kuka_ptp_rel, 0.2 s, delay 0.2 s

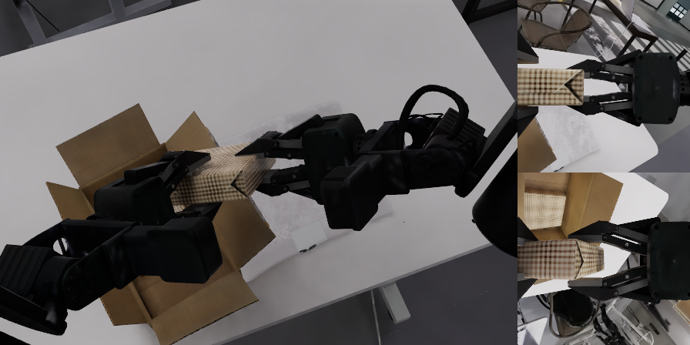R joints -14 -37 33 -110 17 1 41, 445 -27 290, 42 78 -47, 74 0 67, 22. L joints -17 43 -40 -120 -17 17 -37, 438 35 299, 47 -71 -52, -75 -1 -67, 43. Camera 144 62 926, 41 -13 -90, -30 -95 0

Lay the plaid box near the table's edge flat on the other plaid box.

R: GRIP(17.5)
L: PTP_REL {A1 -0.08, A2 -0.14, A3 0.04, A4 0.01, A5 0.20, A6 0.23, A7 -0.29}
L: GRIP(29.7)
